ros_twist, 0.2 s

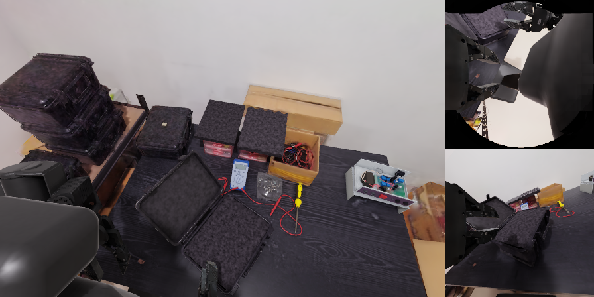R 144 -184 181, 84 21 -50, -54 27 -80, 32. L 84 59 225, -52 -31 -79, -44 90 -6, 59. Camera 89 -242 861, 58 13 -81, 21 -98 0

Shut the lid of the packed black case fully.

right_twist: {linear: {x: -0.002, y: 0.001, z: 0.106}, angular: {x: 0.00, y: 0.00, z: 0.00}}
right_gripper: {position: 0.032}
left_twist: {linear: {x: 0.000, y: 0.000, z: 0.000}, angular: {x: 0.00, y: 0.00, z: 0.00}}
left_gripper: {position: 0.058}
